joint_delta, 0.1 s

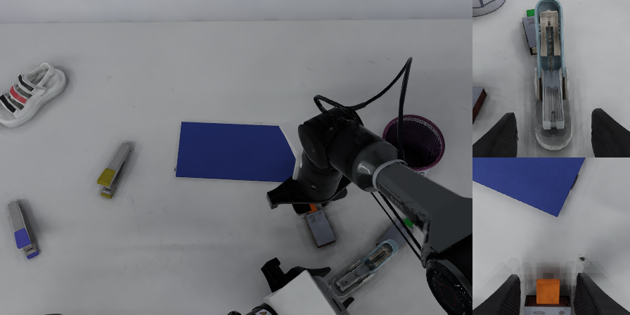R joints 29 117 -79 1 56 8, 337 -108 22, 1 0 -100, 34 -94 0, 31. L joints -71 112 -45 -21 -35 8, 199 -125 44, 48 -72 -49, -83 -55 0, 43. Camera 1 8 868, 44 0 -90, -1 -100 0

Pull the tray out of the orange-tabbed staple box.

R498506501503497497495 L500500500500500500501
